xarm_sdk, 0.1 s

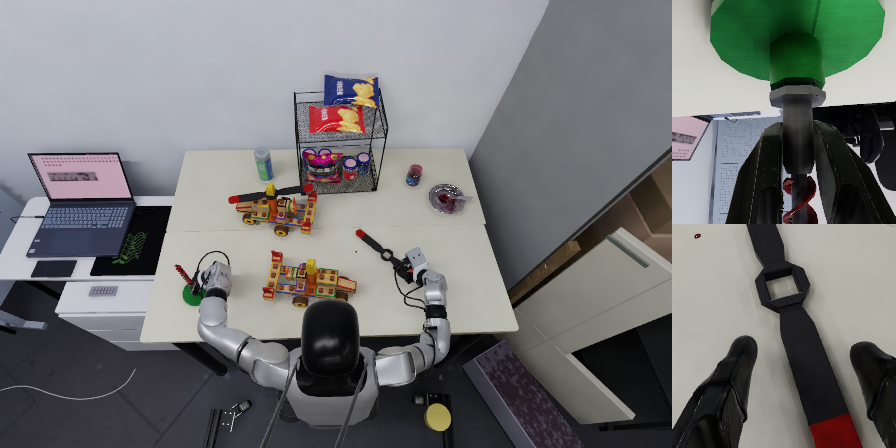R 375 -248 48, 67 38 -64, 49 -87 -1, 51. L 296 451 62, 6 70 -71, -99 11 2, 16. Camera -157 8 1169, 53 -2 -85, -1 -100 2
right.set_servo_cartesian([375.2, -248.2, 48.1, -179.4, -50.3, 29.1])
right.set_gripper_position(521)
left.set_servo_cartesian([296.3, 450.5, 62.0, 178.3, 44.5, -97.7])
left.set_gripper_position(164)

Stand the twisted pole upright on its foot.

right.set_servo_cartesian([375.3, -248.2, 48.1, -179.3, -50.3, 29.1])
right.set_gripper_position(529)
left.set_servo_cartesian([298.3, 453.5, 68.1, 179.6, 45.1, -96.3])
left.set_gripper_position(0)
